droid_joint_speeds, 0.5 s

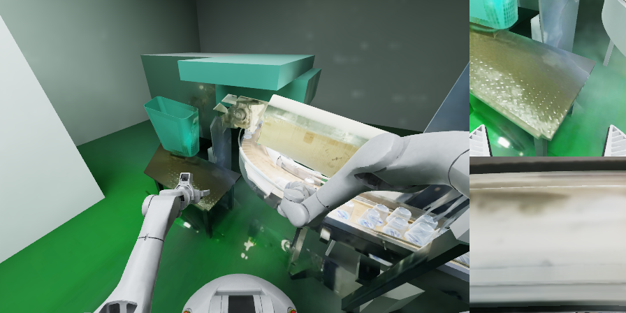R joints 11 -19 -151 -84 -38 -63 58, 529 -349 42, 72 -54 -43, 61 80 1, 63. L joints 67 0 1 -102 1 54 -1, 525 215 16, 78 -2 -62, -3 -100 0, 119. Base. Camera -115 23 640, 84 0 -54, -1 -100 0

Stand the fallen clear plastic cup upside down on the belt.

[0.03, 0.01, -0.03, -0.08, -0.02, -0.04, 0.06, 0.37, 0.00, 0.00, 0.00, 0.00, 0.00, 0.00, 0.00, 0.01, 0.000, 0.000, 0.000]
